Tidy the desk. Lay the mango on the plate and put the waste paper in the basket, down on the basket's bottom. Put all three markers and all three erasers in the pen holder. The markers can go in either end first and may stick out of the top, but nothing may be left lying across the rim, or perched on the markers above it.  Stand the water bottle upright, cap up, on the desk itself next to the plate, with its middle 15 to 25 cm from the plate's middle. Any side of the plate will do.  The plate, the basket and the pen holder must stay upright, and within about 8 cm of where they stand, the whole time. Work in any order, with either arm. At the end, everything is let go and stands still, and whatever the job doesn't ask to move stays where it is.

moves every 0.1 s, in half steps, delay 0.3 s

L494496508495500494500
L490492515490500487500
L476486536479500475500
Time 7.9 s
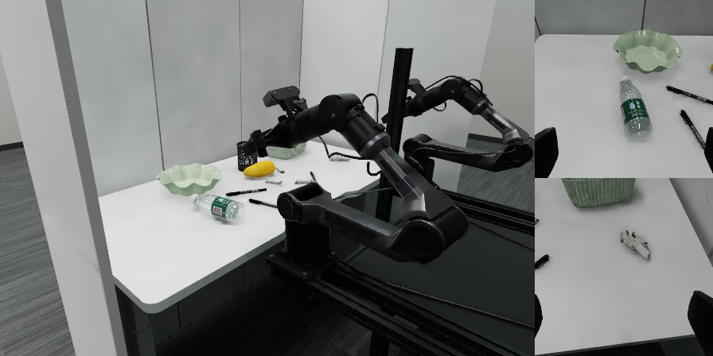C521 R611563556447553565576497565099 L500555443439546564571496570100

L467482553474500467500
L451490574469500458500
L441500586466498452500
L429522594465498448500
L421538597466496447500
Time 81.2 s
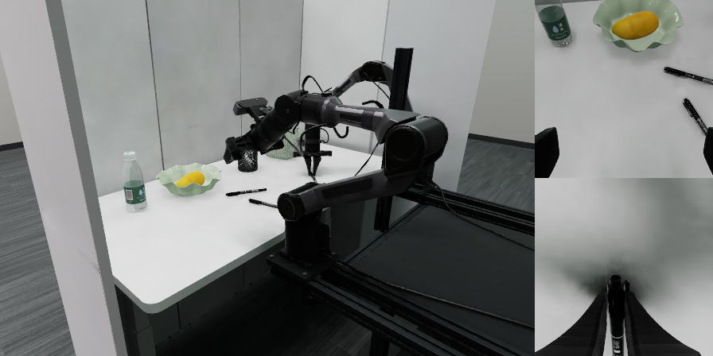C521 R545619565501599487600500507010 L488567461451563560577500564099

R504508499
R504508499
R503508497
R503508497
R501508499
R503508497
R503508497
R501508499
R501508499
R503490500
R503474500
R497442503501498501490
R488414508504498504490
R460386521512492519490
R440374532518484527490
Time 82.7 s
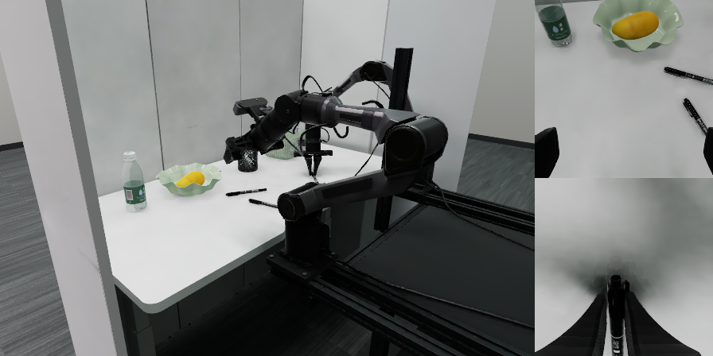C521 R546618564502599486600499508010 L488567461451563560577500564099

R414372543527472538490
R400374548533462543490
R387382552541456546490
R378388552547454549490
R371390553554452551490
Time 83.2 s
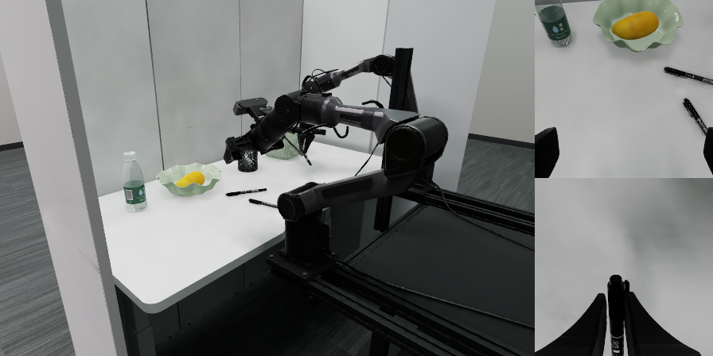C521 R534596570486599494597515517010 L488567461451563560577500564099

R367392551558452553490
R366400547564452553490
R366406544568454551490
R370410537575456550490
R373412532578458550490
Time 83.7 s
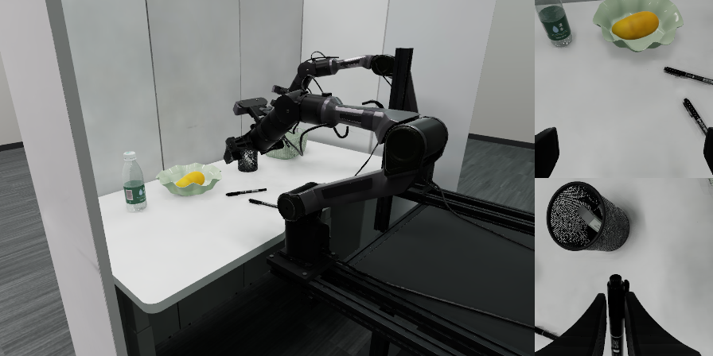C521 R510574579451586514576535554010 L488567461451563560577500564099

R392426522575466547490
R409440514571472543490
R438458507556480533490
R458478502543486525490
R476492498526492513490
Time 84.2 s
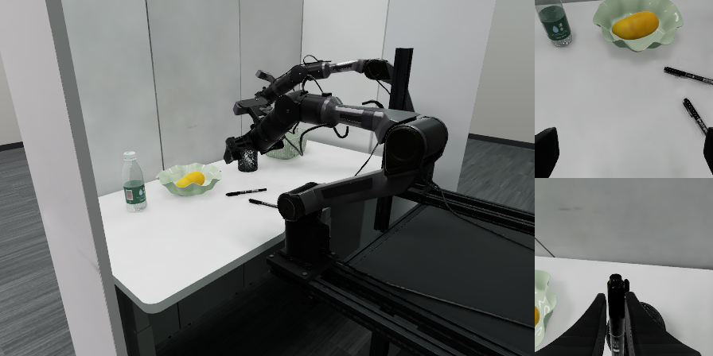C521 R486559586420553528545521587010 L488567461451563560577500564099

R484496498515496508490
R490498498508498503490
R493498498
R493498498
R493498496
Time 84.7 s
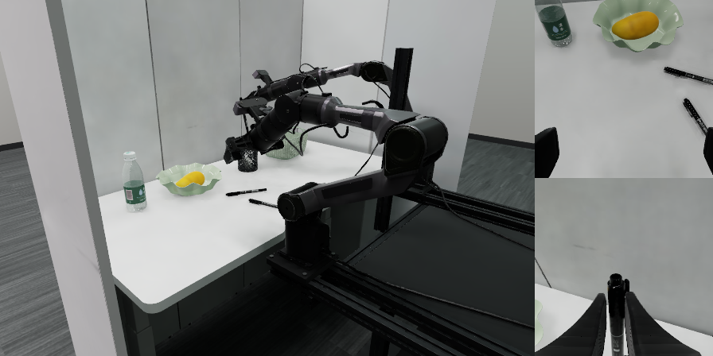C521 R479556587412536532536506593010 L488567461451563560577500564099

R493498496
R493498496
R493498496
R493498496
R493498496
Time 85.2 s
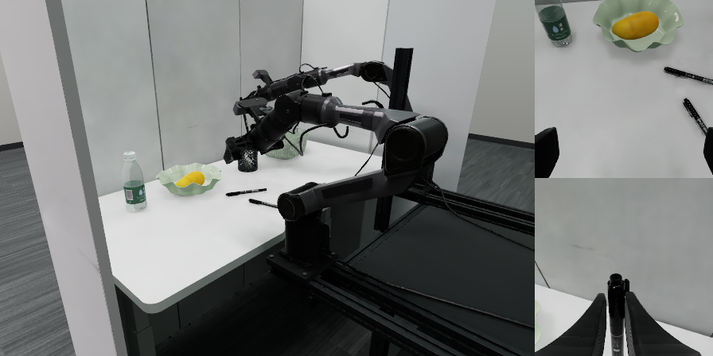C521 R479556587413536532537506593010 L488567461451563560577500564099

R493498496
R492498497
R489512497
R487528498
R489550497
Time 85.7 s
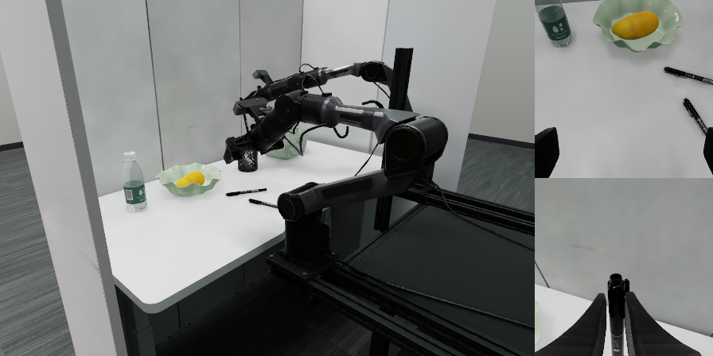C521 R479556587412536532537506593011 L488567461451563560577500564099

R490568495
R497576494
R503576494
R506568495
R504562493
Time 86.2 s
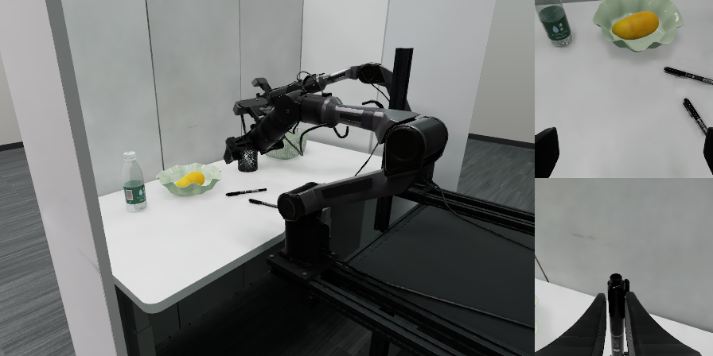C521 R478564586412536531535506593011 L488567461451563560577500564099

R502550493
R502544493
R500534494
R500528494
R499516496501498501518
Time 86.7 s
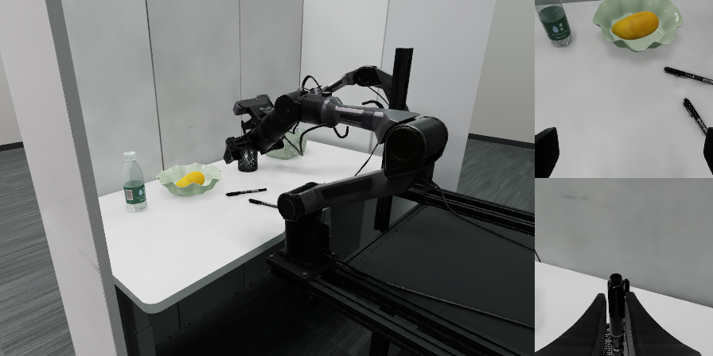C521 R480578585412536532536505593011 L488567461451563560577500564099

R497508497501498501518
R497502497501498501513
hold
hold
hold
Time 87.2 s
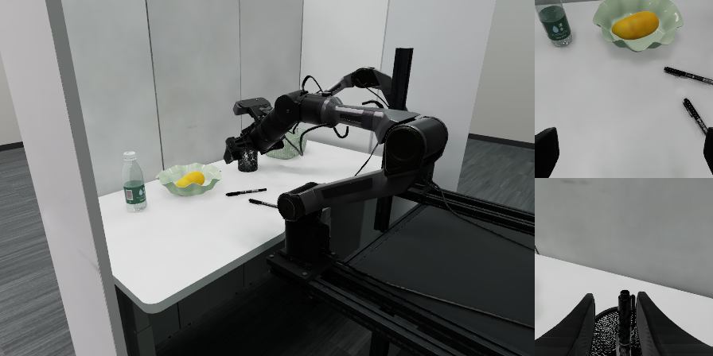C521 R481582585412536532536505593026 L488567461451563560577500564099

hold
hold
hold
hold
hold
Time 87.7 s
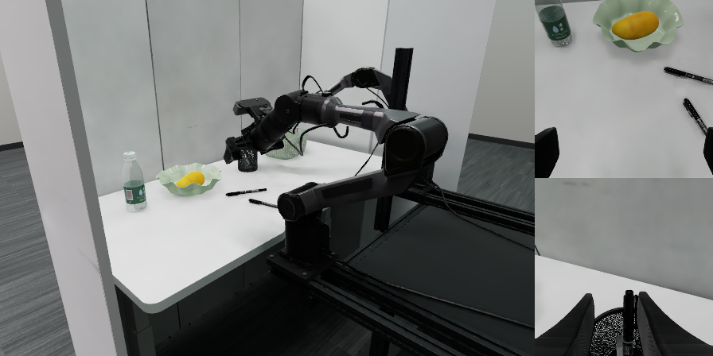C521 R481582584412535531535505593027 L488567461451563560577500564099

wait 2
R511488495 L500502511497500491495
R523476492 L499502520495498483495
R543452487 L499506542490496466483
R557422485 L498512559483494453485
R585402488500504500500 L502528581473490443475
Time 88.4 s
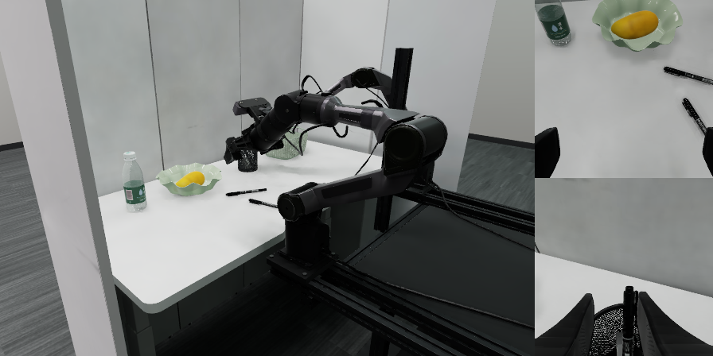C521 R482583584412536531535505593027 L488567462452565560577498564096

R608396492497506494500 L507540592468488437482
R634406497496510490539 L516560601459484437474
R653416501495512486539 L523572603455482441481
R667436499495514483540 L537592600449478446481
R674450492493514481537 L545604595445478453489
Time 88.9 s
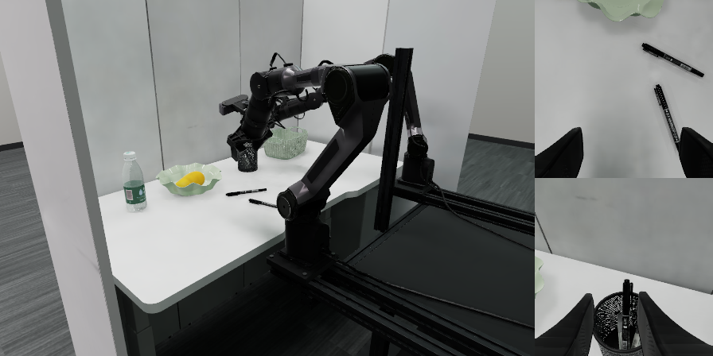C521 R497568580413537532536505593035 L488571477476586546570482569060

R676468482495514480524 L552604578447480465495
R679482477494516479508 L552602561450482470500
R679502471494518479500 L546582539460484480500
R678516467492518480500 L536564524468488486500
R674534460492518480500 L524534508480492494500
